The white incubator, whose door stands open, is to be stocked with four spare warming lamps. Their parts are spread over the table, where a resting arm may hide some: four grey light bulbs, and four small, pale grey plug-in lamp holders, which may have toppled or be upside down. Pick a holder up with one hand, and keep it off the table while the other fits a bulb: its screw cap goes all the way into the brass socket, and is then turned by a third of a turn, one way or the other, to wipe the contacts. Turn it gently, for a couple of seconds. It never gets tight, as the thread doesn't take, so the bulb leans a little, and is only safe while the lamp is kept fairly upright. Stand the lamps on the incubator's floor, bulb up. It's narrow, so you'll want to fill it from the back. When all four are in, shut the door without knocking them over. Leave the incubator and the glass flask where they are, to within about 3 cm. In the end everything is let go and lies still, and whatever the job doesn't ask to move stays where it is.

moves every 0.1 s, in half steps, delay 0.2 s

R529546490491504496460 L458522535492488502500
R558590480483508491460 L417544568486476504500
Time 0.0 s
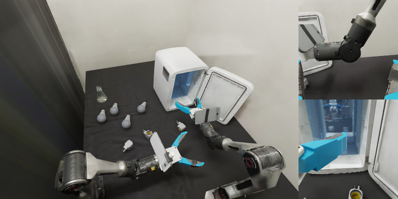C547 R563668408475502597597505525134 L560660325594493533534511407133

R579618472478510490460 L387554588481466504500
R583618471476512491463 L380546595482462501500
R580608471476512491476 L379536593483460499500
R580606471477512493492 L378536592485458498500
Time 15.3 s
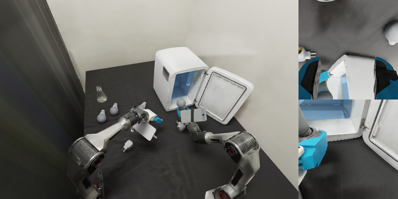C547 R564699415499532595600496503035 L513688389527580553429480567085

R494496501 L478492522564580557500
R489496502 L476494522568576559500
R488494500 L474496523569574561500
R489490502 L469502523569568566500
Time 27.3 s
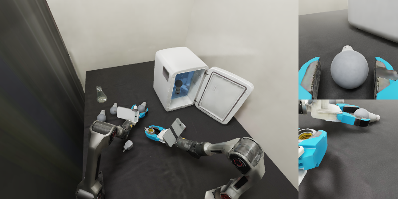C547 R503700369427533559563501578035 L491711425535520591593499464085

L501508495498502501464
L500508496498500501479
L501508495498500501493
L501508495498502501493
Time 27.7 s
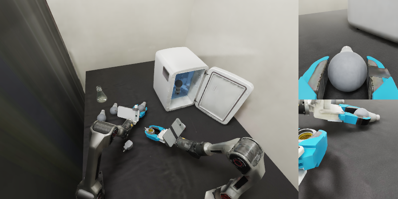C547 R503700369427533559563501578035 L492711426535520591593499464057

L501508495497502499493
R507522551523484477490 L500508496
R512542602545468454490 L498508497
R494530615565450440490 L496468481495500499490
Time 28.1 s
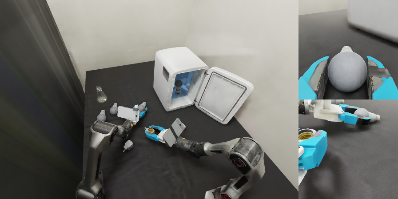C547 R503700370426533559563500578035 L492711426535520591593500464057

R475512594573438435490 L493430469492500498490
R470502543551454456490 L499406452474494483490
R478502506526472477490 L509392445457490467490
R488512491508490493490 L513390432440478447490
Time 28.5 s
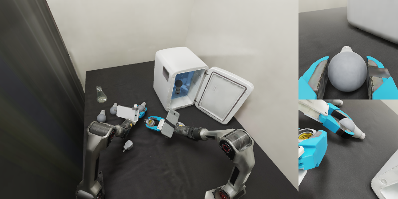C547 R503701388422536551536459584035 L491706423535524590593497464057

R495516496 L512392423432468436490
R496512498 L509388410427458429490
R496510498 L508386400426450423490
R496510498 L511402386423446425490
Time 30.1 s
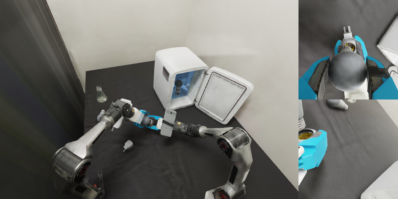C547 R501702388420537548527450583035 L498680376526586544540449576057

L504492500
L502494499
hold
hold
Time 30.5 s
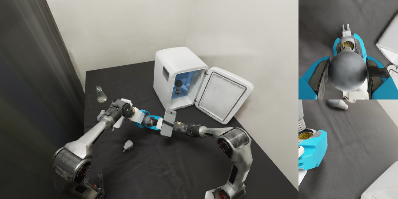C547 R501702388420537548527450583035 L499680376528585544539448576057

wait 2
L501502506503496505490
L502504511506494510490
L501516513506494510490
L496530516503496510490
L497538518501498506490
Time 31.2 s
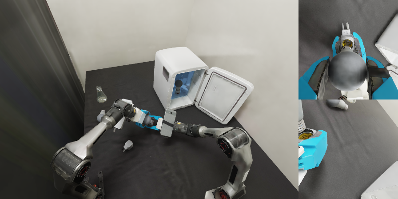C547 R501702388420537548527450583035 L500679375526585545538448576057

L500540519
L504538519
L504534519
L504536519
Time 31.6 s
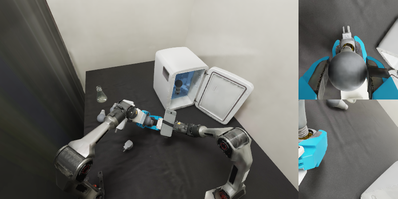C547 R501703388420537548527451583035 L500683377523586546537448577057

R500494500 L506540518
R500494500 L506534518
R500494500 L506526518503502501490
R500496500 L503518512
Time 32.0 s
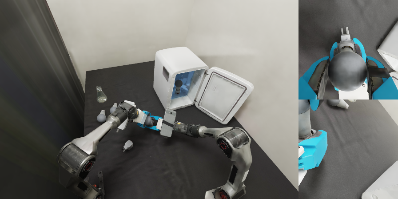C547 R501703388421538548526451583035 L501687380523586546537448577057

R499494498 L502516511
R497494499 L501516509
R497494499 L501516509
R497494499 L501516509
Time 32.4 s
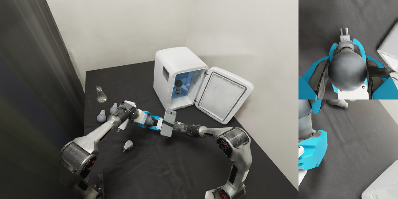C547 R501704388421538548527451583035 L501687380523585547537448577057

R497494499 L502516508
R496494498 L501516506
R495492496 L499512505
R491490493 L497510502
R490490494 L497508502
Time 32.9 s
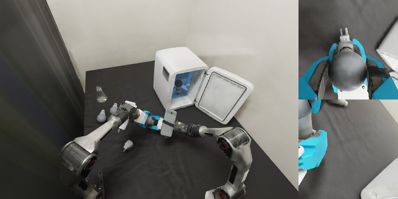C547 R502704389422539549527451583035 L502688381524585547538447576057

R490490494 L496508500
R490490494 L496508500
R491490493 L498504504504516511490
R491490493 L499500505512534521490
R490490494 L500498504516548527490
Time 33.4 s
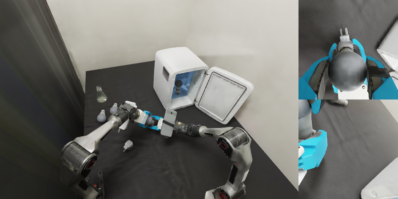C547 R503704389422539549527451583035 L502688381524585547539447575057

R491488496 L500498504517552529490
R491488496 L501496502517552529490
R492490498 L501496502517552529490
R493490497 L501496502517552529490
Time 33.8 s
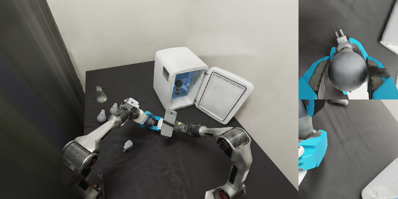C547 R503705389422539549527451583035 L502688381525584548563448558057

R495492499 L503496501516552530490
R495494499 L503498501516552530490
R497494499 L503498501517552529490
R497496499 L503498501517552529490
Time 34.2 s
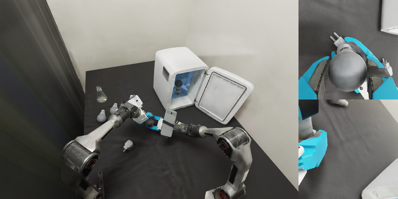C547 R502704389421539548527451583035 L502688381526584548584456532057

R497496499 L504498500517554529490
R498496501 L504498500517554529490
L502498499517554529490
L502498499517554529490
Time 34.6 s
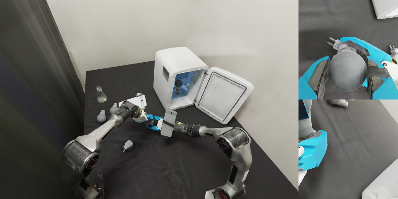C547 R502704388421538548527451583035 L503687380527583548595468502057

L502498499517552529490
L502500499518552531490
L502502499517554532490
L502502499517554532490
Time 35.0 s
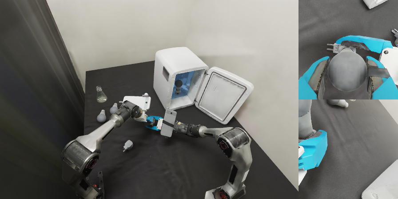C547 R502704388421538548527451583035 L503687380529583548594484472057

L499502498517554532490
L499504498517554532490
L499504498517554532490
L498506497517554532490
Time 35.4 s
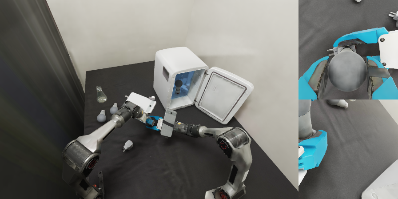C547 R502704388421538548527451583035 L503687380529583547585499448057

L498506497516554530490
L497504499516554530490
L496502500518554531490
L496502500513538522490
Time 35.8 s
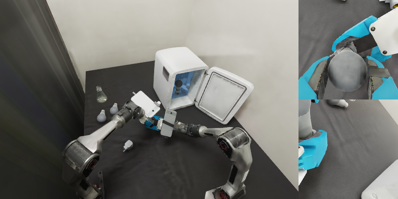C547 R502704388421538548527451583035 L503687379530584546562519424057

L497502502507522512490
L497502502503508505490
L497502502
L497502502
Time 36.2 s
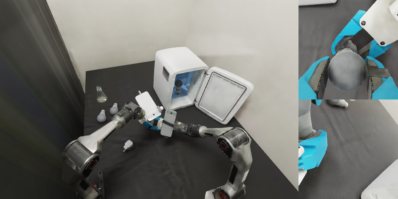C547 R502704388421538548527451583035 L503688379531584545544529415057

L497502502
L497502502
L497502502
L496496500
L495494499
L493492497501502502529
L493490497501502502529
R507508503 L492488495501502502518
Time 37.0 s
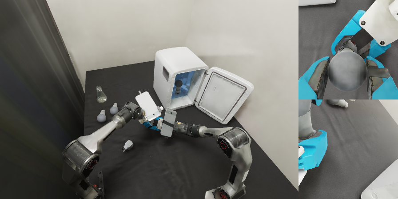C547 R501703388420537548527451583035 L503688379531584545544529415062

R529536518494510490490 L493486492
R529536518492510491490 L486460480
R529534518492508491490 L479434468
R524530513493508492490 L458440446496496500500
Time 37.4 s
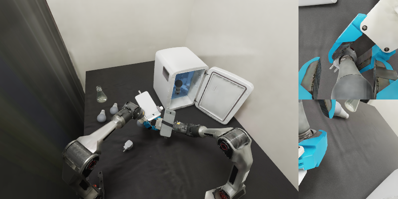C547 R498699386417533545525449582035 L503687380531584545544530415084

R518522510497506495490 L440456431490492499500
R511516507 L423504418480478491500
R508512505 L412546408472468484500
R554504524491518501490 L411568402469456479477
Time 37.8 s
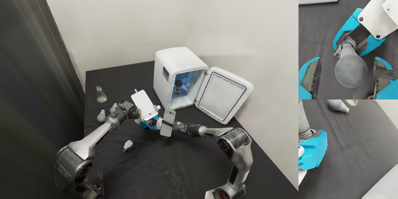C547 R500701387420536547526450583035 L497681373530584544546528416084

R597496542483532503490 L415568404472450477477
R630490550477544509490 L418564409478444478489
R635478550477548516490 L417562412480444479500
R629478537478546522490 L447536443487464487500
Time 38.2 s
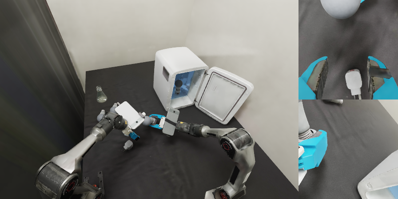C547 R509702392425539553534454582035 L481694358528589537567509427062

R625480530477546528490 L481508472495484491500
R624486528478548534490 L502488492
R622488532480550540490 L505484497
R618494541483552542490 L505486492
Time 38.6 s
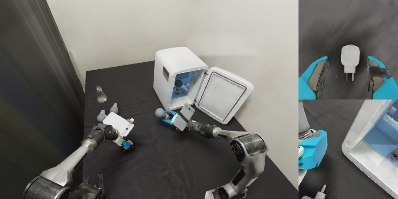C547 R532699399438539568560469573035 L472701349525590535581500441062

R617498551489552544490 L502488492
R612490563498548539490 L502490492
R609486570504546535490 L500496493
R570490547504530523490 L500498493
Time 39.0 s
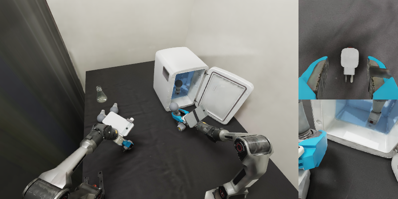C547 R553699407453535581584490553035 L473700350527589537581500441062

R532490523504514514490 L500500496
R504490507503502505490
R492492502
R491494501
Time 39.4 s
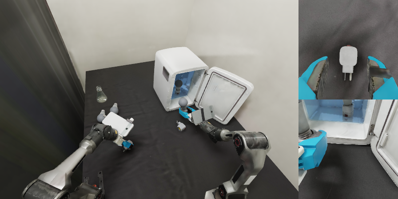C547 R565699414465530589593500537035 L473700349527589536581499441062

R491492501
R491494501
R493496500
R495498499
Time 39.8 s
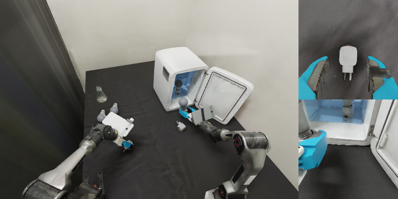C547 R565698414464529589593500537035 L473700349527589536581499441062

R496500500
hold
hold
hold
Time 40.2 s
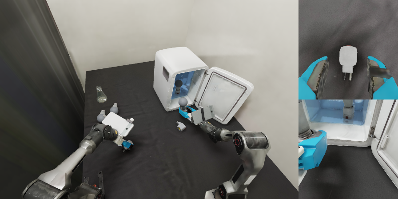C547 R564698414464529589593500538035 L473700349527589536581499441062

hold
R485498537 L505538509498510501500
R470500574498498501490 L513576518497518502500
R461504595 L518586519499520503500
R463510599 L519578517499514503500
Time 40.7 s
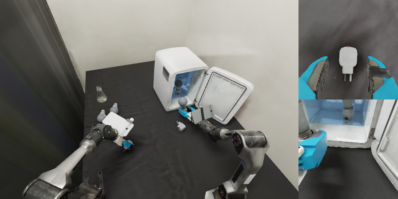C547 R563697418463528589592500538035 L473702349528589535579499439062

R464516596493500497490 L513542513503506501500
R466516595493502497490 L505514513
R465516593495502499490 L504506507503502501460
R465514593 L501506502501502502460
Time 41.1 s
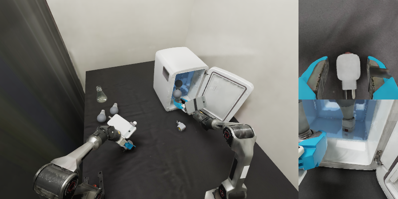C547 R556697435462527588592500539035 L475711352530589533575499434062

R463514594 L501506502501500502460
R465512593 L501506502500500500464
R475514583 L501506502501502502464
R485518569 L501506502501502502464
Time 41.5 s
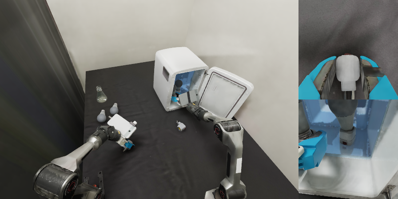C547 R549699452462528588592500539035 L476711352530589533575499434036

R496516540 L501506502
R504512519 L500506500
R508506505 L499506498
R507500503 L499506498
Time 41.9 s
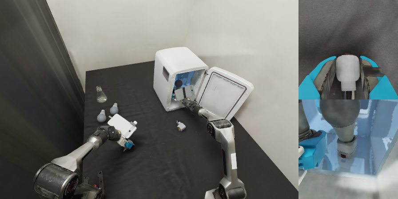C547 R545701462461529588592500540035 L476711353530589534575500434036

R508498502 L499506498
R507498500 L498506497
R505500501 L498506497
R503496501 L498506497
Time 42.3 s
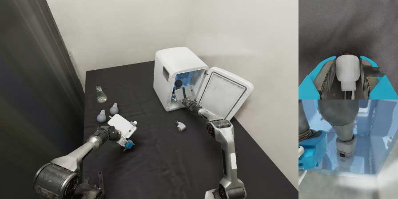C547 R545702463462529588592500540035 L476711353530589534575500434036

R501494502 L498504497
R500494500 L498504497
R500492500 L498504497
R500494500 L498504497
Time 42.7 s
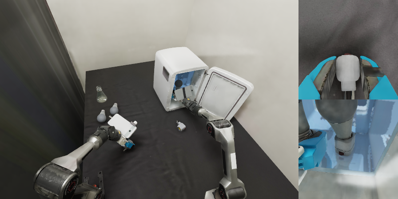C547 R546703463463531588592500539035 L476711353530589534575500434036

R500494500 L498504497
R498494501 L498504497
R500494500 L499504498
R500494500 L498504497
R500494500 L498504497
R500498500 L498504497
R500500500 L498504497
L499504498
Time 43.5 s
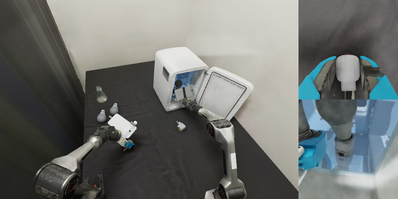C547 R546702463463530588592500539035 L476711353530589534575500434036

L498504497
R499518498 L498504497
R498536497 L499504498
R499528498 L495458499
R499524498 L492412498500498500490
R498526497497500499518 L494376517503478489490
